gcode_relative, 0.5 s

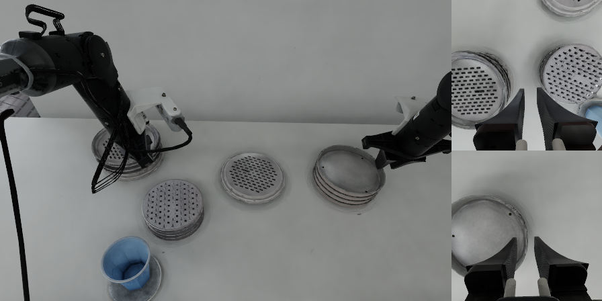R 405 -314 81, 25 -1 -97, -5 -100 0, 26. L 386 197 111, 12 -17 -98, -85 -53 -1, 16. Camera 23 48 496, 70 -3 -71, -1 -100 3

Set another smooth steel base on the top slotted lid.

T1 G91 G1 X0.2 Y0.0 Z-12.6 A0.0 B0.0 C0.0 S26.4
T2 G91 G1 X0.0 Y0.0 Z0.0 A0.0 B0.0 C0.0 S15.8
